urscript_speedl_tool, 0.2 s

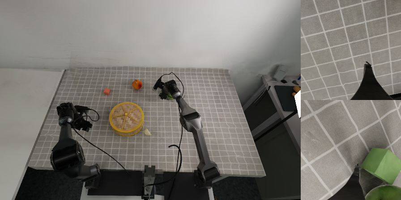R 132 980 739, -3 90 44, 48 -37 79, 66. L -360 890 399, 4 100 2, 98 -4 -22, 45. Camera 1023, 2 83 56, 100 -3 0

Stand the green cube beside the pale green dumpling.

speedl(in_tool([-0.001, 0.000, 0.035, 0.00, -0.03, -0.01]), a=5) # right
rq_move(98) # right
speedl(in_tool([0.000, 0.000, 0.000, 0.00, 0.00, 0.00]), a=5) # left
rq_move(140) # left
